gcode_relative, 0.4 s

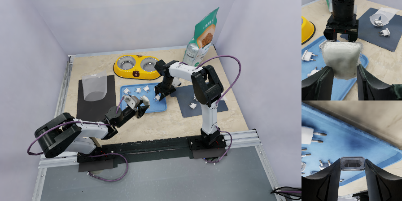R 305 -76 40, -3 12 -99, -86 -51 -4, 39. L 213 15 141, 60 -80 -2, -80 -60 0, 34. Camera -190 12 889, 49 -3 -87, -10 -99 -2

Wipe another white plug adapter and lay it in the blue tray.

T1 G91 G1 X-0.2 Y-0.1 Z-8.6 A-0.5 B1.2 C-0.1 S0.0
T2 G91 G1 X0.3 Y0.2 Z0.0 A-0.1 B0.0 C0.1 S0.0
